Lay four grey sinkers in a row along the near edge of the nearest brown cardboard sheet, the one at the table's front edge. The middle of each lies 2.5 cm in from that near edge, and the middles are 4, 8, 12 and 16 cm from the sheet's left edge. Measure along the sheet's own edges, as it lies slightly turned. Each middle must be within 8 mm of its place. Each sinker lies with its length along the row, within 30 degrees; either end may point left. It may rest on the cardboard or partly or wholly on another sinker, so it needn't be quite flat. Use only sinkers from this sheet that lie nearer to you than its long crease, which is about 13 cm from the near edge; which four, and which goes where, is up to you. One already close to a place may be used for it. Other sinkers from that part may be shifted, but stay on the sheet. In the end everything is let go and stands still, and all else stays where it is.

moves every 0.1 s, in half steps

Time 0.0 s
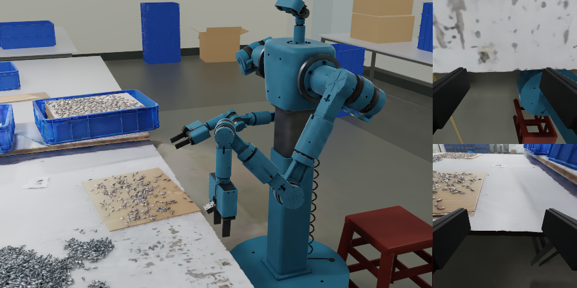C520 R452697792412537469466498594072e588679845 L505694588498600500468499595072e558669600

L490502511500502500500e495498502
L461508539502508501500e482494515
L424512577503514503500e465486528
L396516618504518506500e450478539
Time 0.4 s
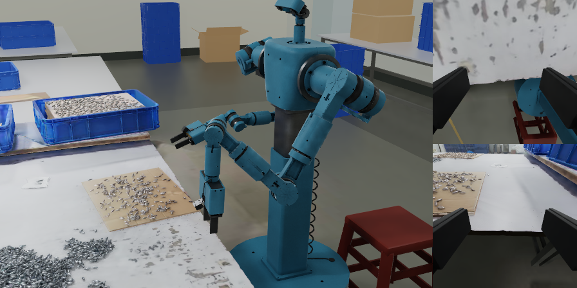C520 R452697792412537469466498594072e588679845 L493696600496600503476496597072e553667604

L384518652504522506500e440470551
L385516680502524505500e432460561
L393514700502526507500e429452568
L406514704499526508500e431446573
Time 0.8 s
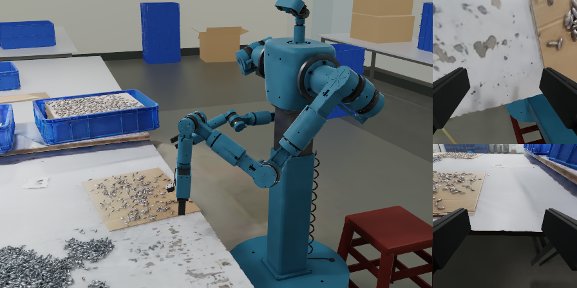C520 R452697792412537469466498594072e588679845 L468700641492599507494492600072e539658617

L423514698497522509500e436440577
L439510682494518511500e445438578
L453510657492516512500e452438574
L463506627492512512500e464444566
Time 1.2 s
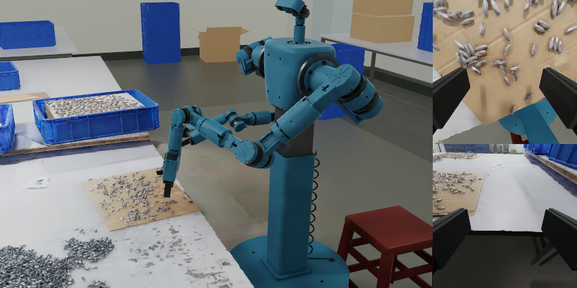C520 R452697792412537469466498594072e588679845 L455703679484599505507496600072e527645633

L470504596492508512500e474452556
L477502566494506511500e483464543
L487500536496504505500e491478524
L496498511e496490511
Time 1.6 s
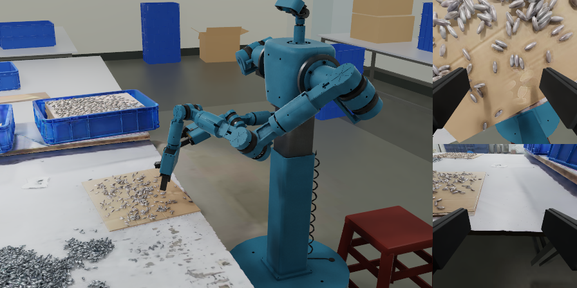C520 R452697792412537469466498594072e588679845 L451704691479598503511499599072e524638641

hold
hold
hold
hold
L497508497499500502460
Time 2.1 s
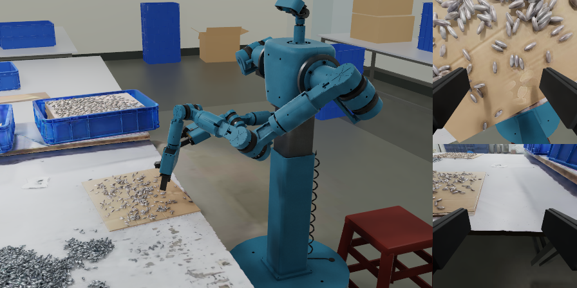C520 R452697792412537469466498594072e588679845 L451704691479598503511499599066e524638641

L494514494500500500460
L494512492498500499460
L494512492498500499473e506510513
L494514492500500500489e507510511
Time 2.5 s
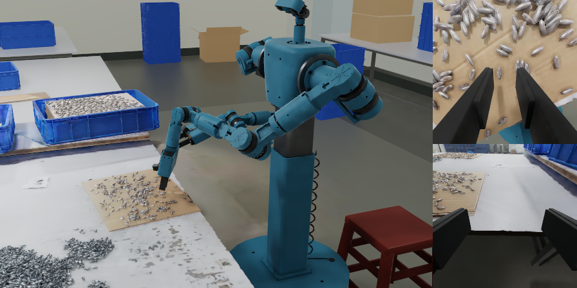C520 R452697792412537469466498594072e588679845 L449706690479598502510500599021e524639642

L497514497501500498495
L496516494
L494516492
L496514494
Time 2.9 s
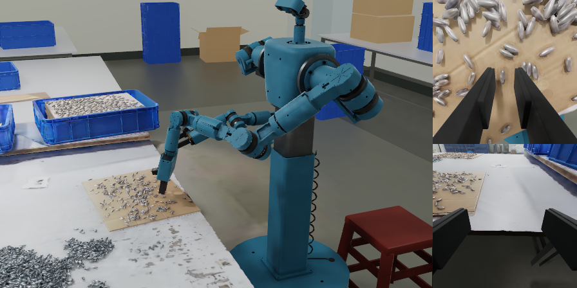C520 R452697792412537469466498594072e588679845 L448710688480598502510500599019e524639642

L497514497
L499516497
L499516497498498499500
L501512498
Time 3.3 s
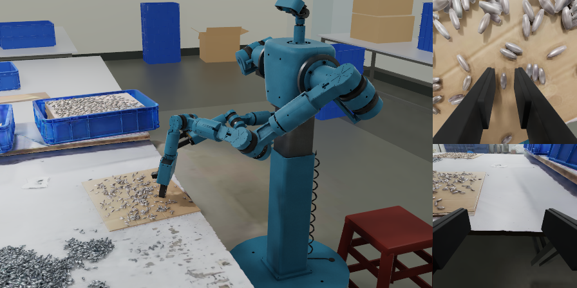C520 R452697792412537469466498594072e588679845 L448713688480598502510500600019e524639642

L499506497
L500506500
L500506500
L500506500
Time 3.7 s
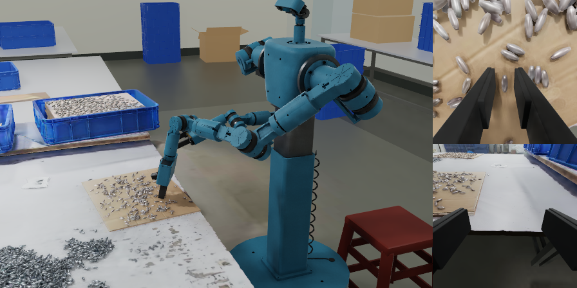C520 R452697792412537469466498594072e588679845 L448714688480598501510501600019e524638643

L501504498
L501504498
L500504500
L500504500
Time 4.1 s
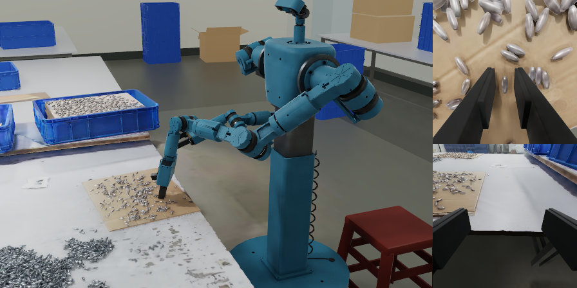C520 R452697792412537469466498594072e588679845 L448715688480598502510500600018e524639643

L500504500
L500504500
L503508499
hold
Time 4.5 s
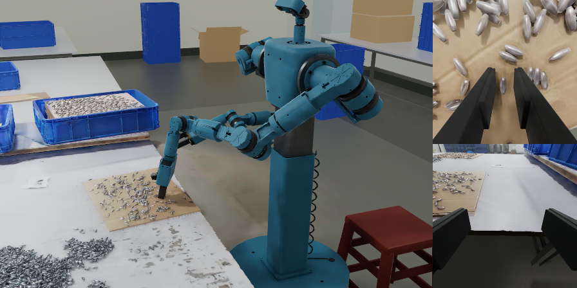C520 R452697792412537469466498594072e588679845 L447715688479598502510501599018e524638643

L500500500
hold
L501500498
L503498499
hold
L500500500500500500483
L500498500500500500483
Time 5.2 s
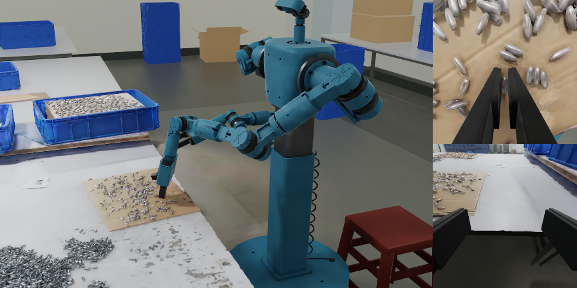C520 R452697792412537469466498594072e588679845 L448715688480598502510500600005e524639642

L501490498500500500494
L500482500
L508482507499512497500e502502505
L515484512498526495500e502502505
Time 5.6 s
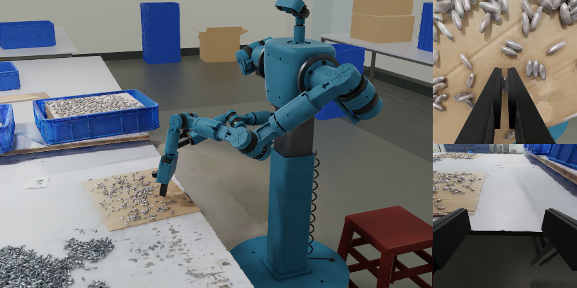C520 R452697792412537469466498594072e588679845 L449712688482598502516501599005e524638642

L521482518500528494496
L527478518499526496496
L527478518499526496496
L527478520500528494496
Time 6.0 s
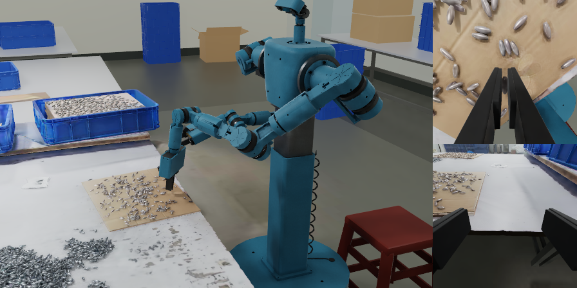C520 R452697792412537469466498594072e588679845 L456708693487599506537500593005e524638642

L524480517499528496496e502504507
L519484513499528496496e502504507
L509494510501514496496
hold
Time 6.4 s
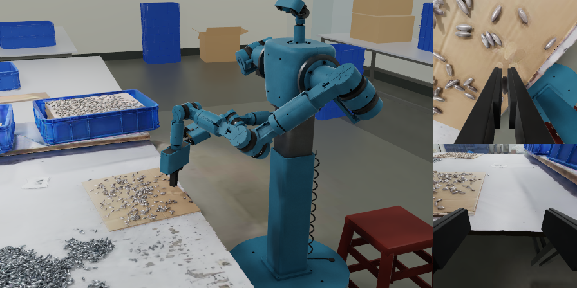C520 R452697792412537469466498594072e588679845 L459705695491599507551499586005e524637642

hold
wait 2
L505504504500514500496
L510510508499528502496
L510514508497528501496
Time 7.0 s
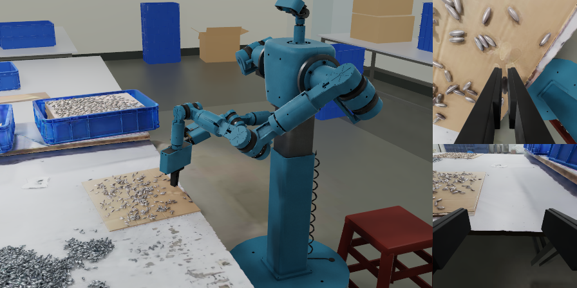C520 R452697792412537469466498594072e588679845 L460706696491599508562500579005e524638642

L510516508498528499496
L508516507500530500496
L509514505498530499496e506510506
L509516505498528499496e505510510
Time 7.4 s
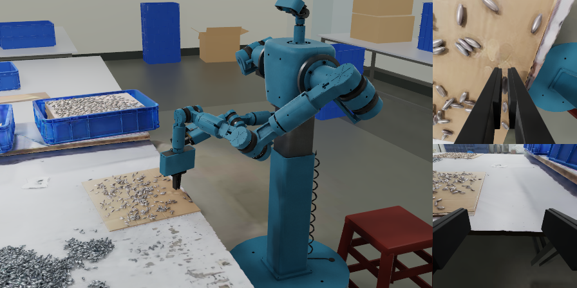C520 R452697792412537469466498594072e588679845 L461710697493599508578501562005e524639642

L508518507500528500496
L505518504500530500496
L504518501500528500496
L502514501500514500496
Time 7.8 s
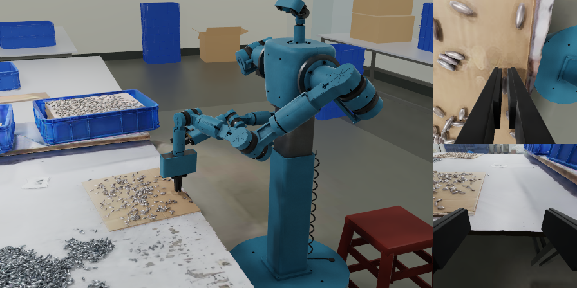C520 R452697792412537469466498594072e588679845 L462713699494599510589501545005e524639643

L500512500
L500506500500500500514
L500502500500500500513
L500492500500500500506
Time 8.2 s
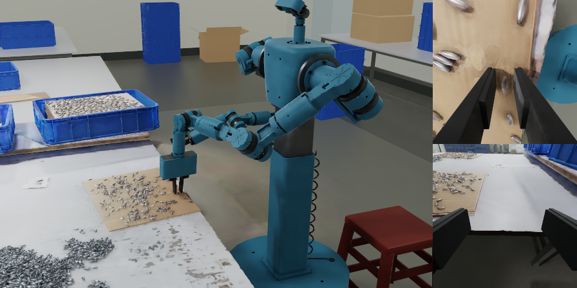C520 R452697792412537469466498594072e588679845 L462714698495599510590500545018e524639643

L502484501
L491476484500490500500
L479472465498480499500
L471466449497478501500e500500489
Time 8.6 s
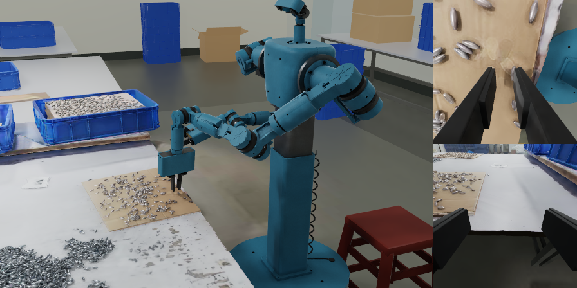C520 R452697792412537469466498594072e588679845 L460709694494599508585501552018e523637641

L465458443499476502500e501500485
L465458443501476503500
L466456441499478502500
L469462449499476502500
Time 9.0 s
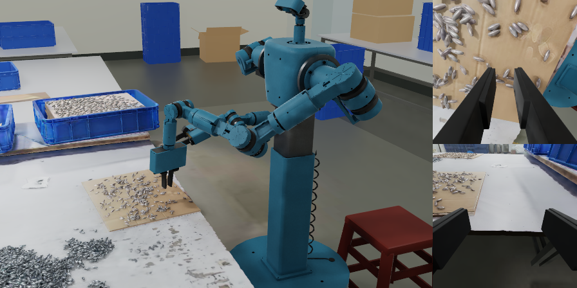C520 R452697792412537469466498594072e588679845 L453700681491599507574502567018e522635637

L473468456499476502500
L487484476499488502500
L498496495
hold
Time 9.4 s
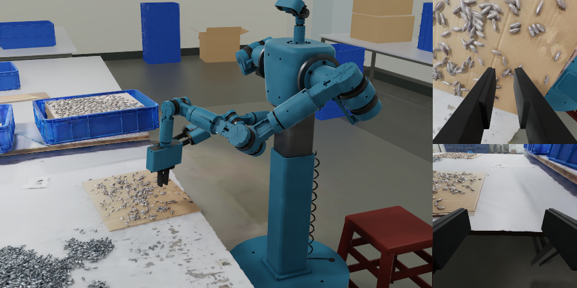C520 R452697792412537469466498594072e588679845 L450696677490599506569503573018e522633635

hold
hold
L497510501501496498500
L497520501501492498500
L498522499501492498500
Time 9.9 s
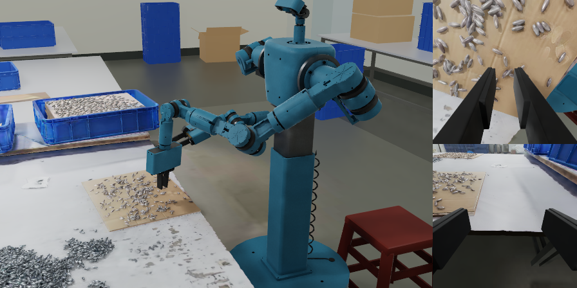C520 R452697792412537469466498594072e588679845 L450699676490599505566502575018e522634635

L497520501500492500500
L499520502500492500500
L499522502501492498500
L498522499503490499500
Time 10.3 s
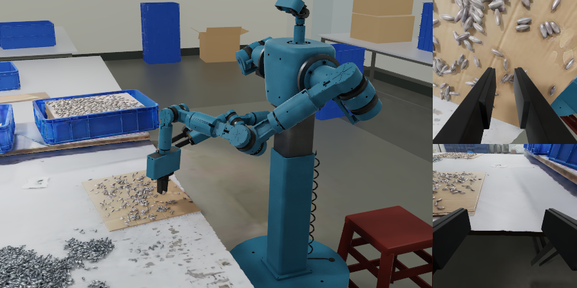C520 R452697792412537469466498594072e588679845 L449704677491599505561502579018e522635637

L500522500502492501500
L500524500500492500500
L499522502501492498500
L500522500501492498500
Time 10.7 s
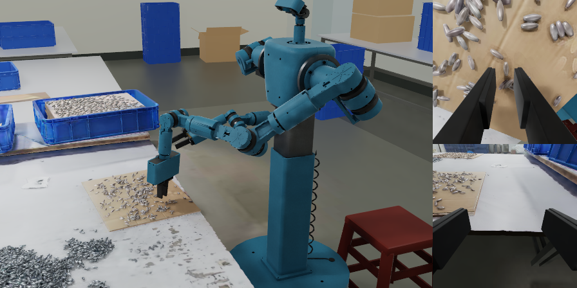C520 R452697792412537469466498594072e588679845 L449709677491599505556501583018e523636638

L499522502501492498500
L500522500501492498500
L500522500500492500500
L500518500
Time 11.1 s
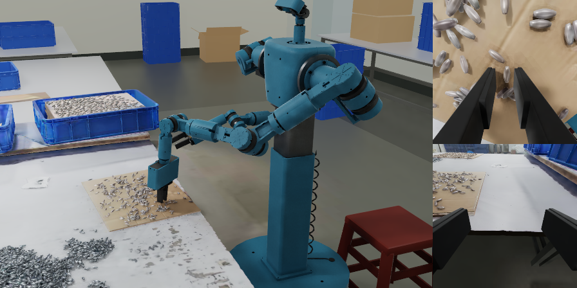C520 R452697792412537469466498594072e588679845 L449713677491599505550500586018e523637640

L500512500
L500510500
L500508500
L500504500500500500483
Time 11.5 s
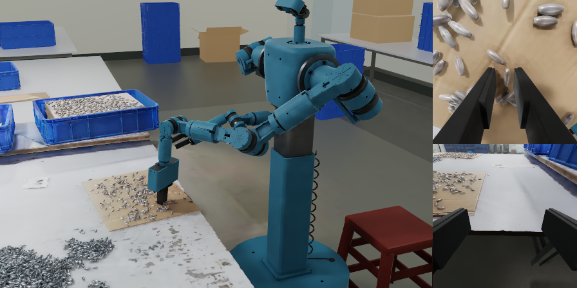C520 R452697792412537469466498594072e588679845 L449715677491599505550500587012e524637640

L502502501500500500483
L499492497500500500494
L500480500
L524474494499506497500
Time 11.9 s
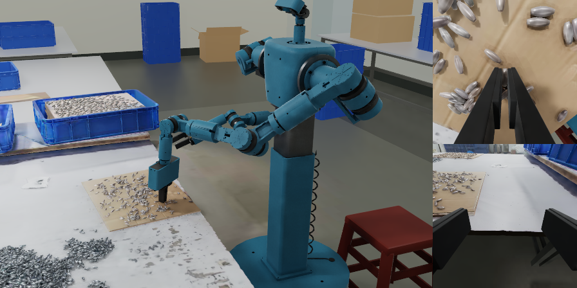C520 R452697792412537469466498594072e588679845 L450712677492599505551500586005e524638639

L545468488495514496500
L564460482495516496496
L576452478498514495496
L566460481498514495496
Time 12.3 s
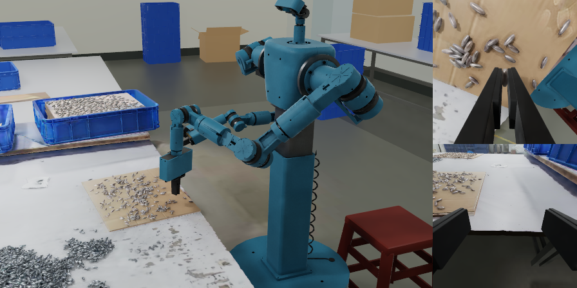C520 R452697792412537469466498594072e588679845 L464703673496600503560500580005e527644630

L554466485495516496496
L528482493497508497496
L504498499
hold
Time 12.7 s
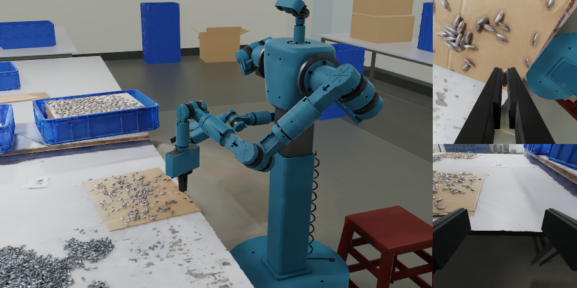C520 R452697792412537469466498594072e588679845 L470700671498600501564500577005e528646627

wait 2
L505506498500508500496
L512514496500514500496
L515518495500514500496
L512518496500516500496
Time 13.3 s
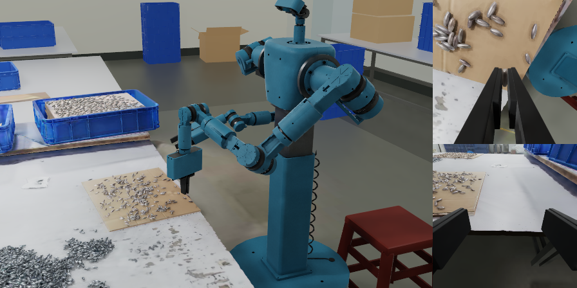C520 R452697792412537469466498594072e588679845 L472702671498600501571500570005e529648625

L512520496498516499496e514522507
L512518496498514499496e515526512
L513520500501514498496
L511520500501514498496
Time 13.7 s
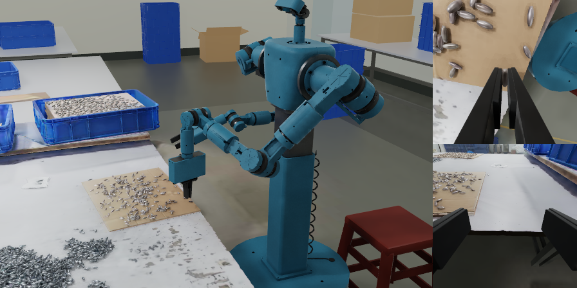C520 R452697792412537469466498594072e588679845 L474707670499600501579500562005e532651625

L511520498498514499496
L510520497498516499496
L510520497500516500496e516522510
L507520498500514500496e516524514
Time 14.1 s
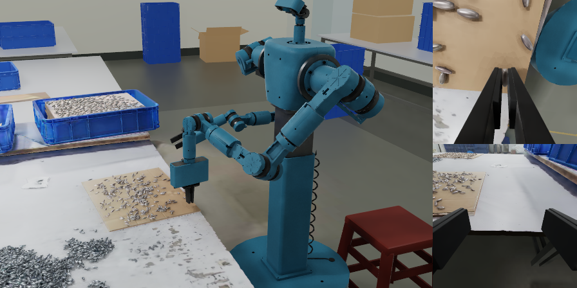C520 R452697792412537469466498594072e588679845 L476711669499600500586501551005e534654625

L508524503501514498496
L504522499499516497496
L501516498498508499496
L500512500e510516514
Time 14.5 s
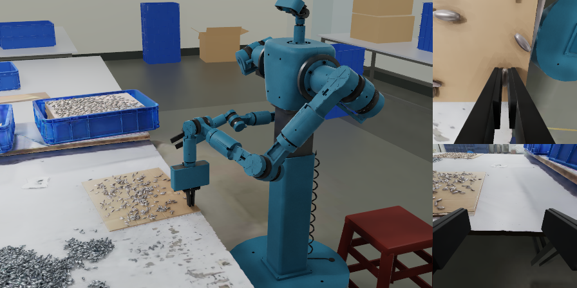C520 R452697792412537469466498594072e588679845 L476715669499600500590501544005e535656626

L500506500500500500518e511516517
L501502503503500499518
L501492503500500500510
L502484501
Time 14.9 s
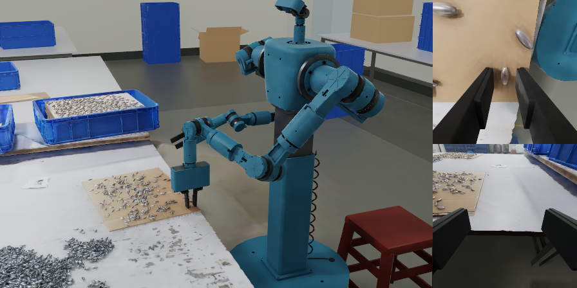C520 R452697792412537469466498594072e588679845 L477715669500600499590500544022e536658628

L500486506500486500500
L499490510502472501500
L501490515502470501500
L505490517501470498500
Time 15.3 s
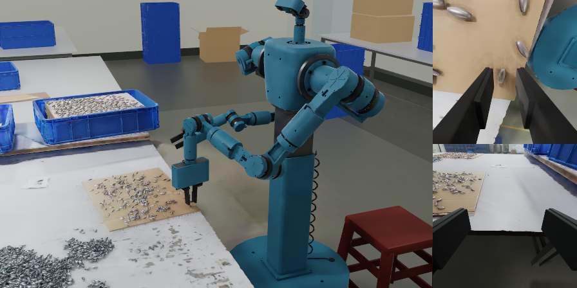C520 R452697792412537469466498594072e588679845 L477712671500600500579500561022e536658631

L503490520500472500500
L502490520500470500500
L502490518500470500500
L502490518500470500500
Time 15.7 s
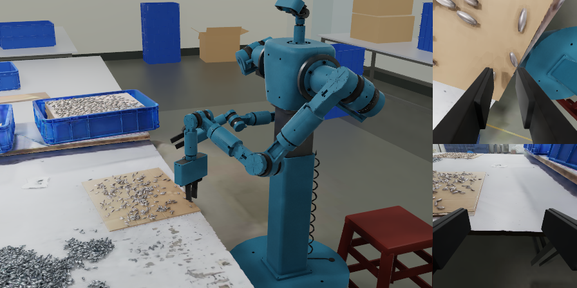C520 R452697792412537469466498594072e588679845 L478710675500600499562501578022e537658636

L503492516502470501500e496494505
L502492513502470501500e494492498
L501496504500484500500
hold
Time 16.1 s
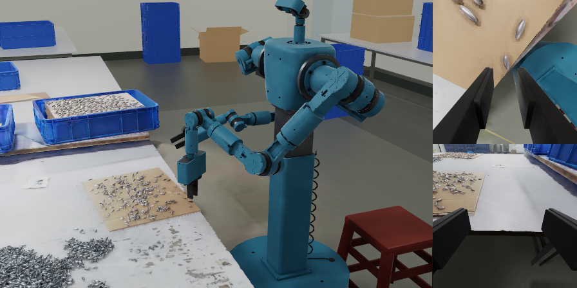C520 R452697792412537469466498594072e588679845 L478709677500600501548499588022e536658637

hold
hold
L497506503500494500500
L494514506498486499500
L494516506499484497500
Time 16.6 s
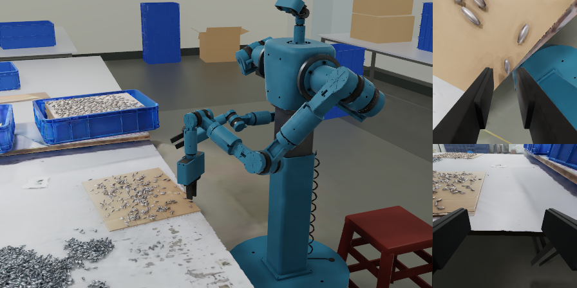C520 R452697792412537469466498594072e588679845 L477710678500600499543500590022e536658638

L495516507501484498500e495494496
L497518503500482500500e496498492
L496518499498484499500
L499516502500492500500
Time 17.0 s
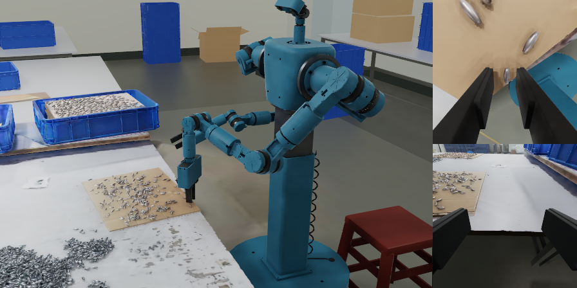C520 R452697792412537469466498594072e588679845 L476714679501600499532500595022e536657639

L502512501
L503510499
L500508500
L500506500500500500478e495494490
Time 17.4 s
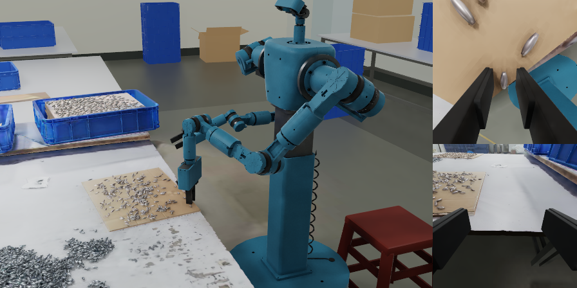C520 R452697792412537469466498594072e588679845 L477716680501600501532499595016e536658639

L500502500500500500478e493494489
L499490497498500499490
L498482493
L496480499500514500500
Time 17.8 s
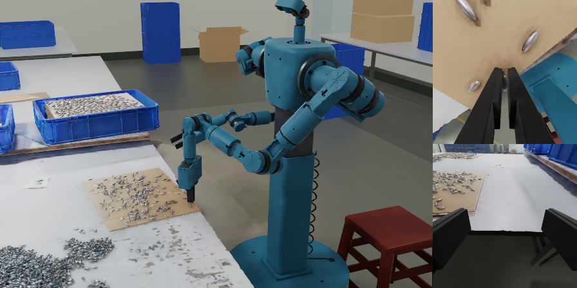C520 R452697792412537469466498594072e588679845 L477714679501600500533500594005e535656638

L493484502502528501500
L490482499500530500496
L488478498500530500496
L489480500499530502496
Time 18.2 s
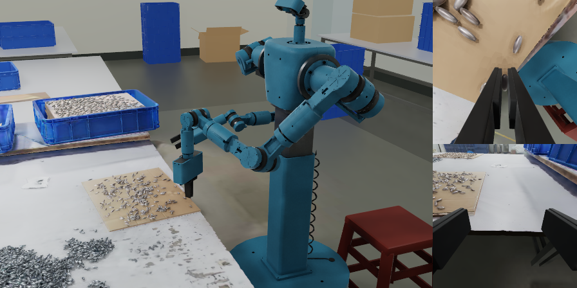C520 R452697792412537469466498594072e588679845 L475709679501600500554499584005e532653636

L492484499499530502496
L494492498500516500496
hold
hold
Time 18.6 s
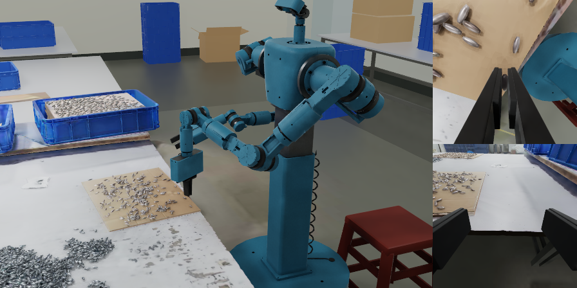C520 R452697792412537469466498594072e588679845 L474708679501600500563500578005e531651635

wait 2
L497506501500512500496
L495512502500526500496
L496514501500528500496
L496514501500526500496
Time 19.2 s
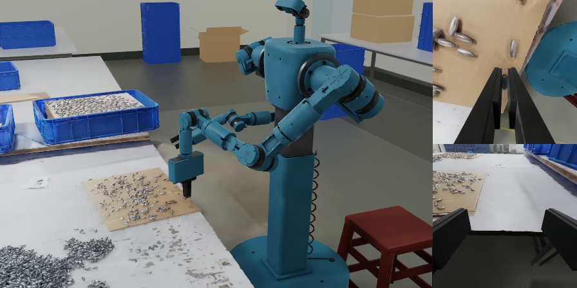C520 R452697792412537469466498594072e588679845 L473710680500600500576500565005e530650634

L496514501500526500496
L496514501500526500496e505506510
L498516499500526500496e507510511
L501516503500526500496
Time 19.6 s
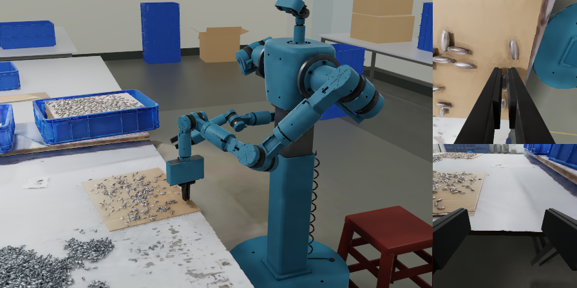C520 R452697792412537469466498594072e588679845 L472713680500600500588500548005e531650635

L500514500500516500496
L500512500
L500506500500500500518e508510513
L501502498500500500518e507510515
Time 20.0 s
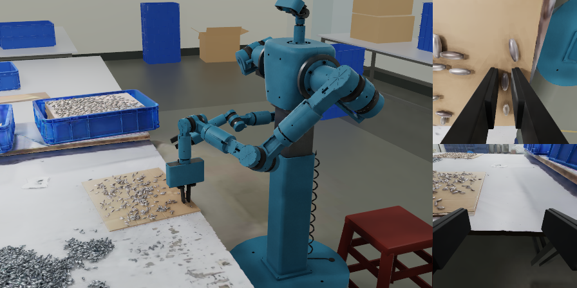C520 R452697792412537469466498594072e588679845 L472715679500600500590500544017e531651636

L501492503501500498510
L502482501
L499478508500490500500
L496478518499480502500
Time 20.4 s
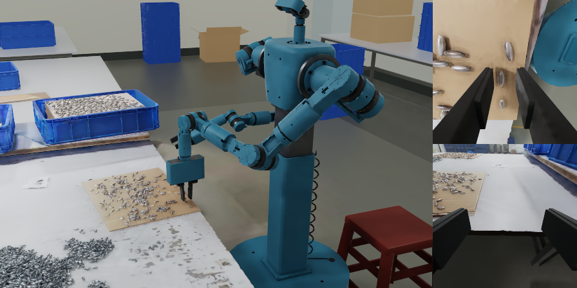C520 R452697792412537469466498594072e588679845 L472712681501600500587500548022e531651638

L497476520500478500500
L500476519500478500500
L498486512500490500500
L499498504
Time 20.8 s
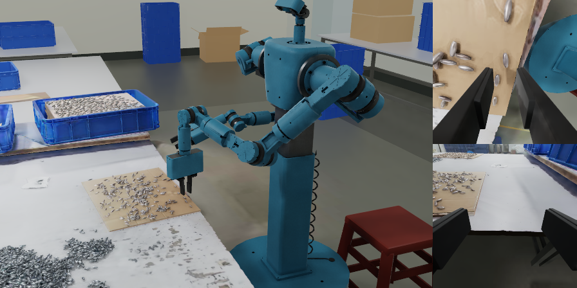C520 R452697792412537469466498594072e588679845 L472709684500600499581500559022e530649641

hold
hold
hold
L498506506500496500500
L497514509500492500500
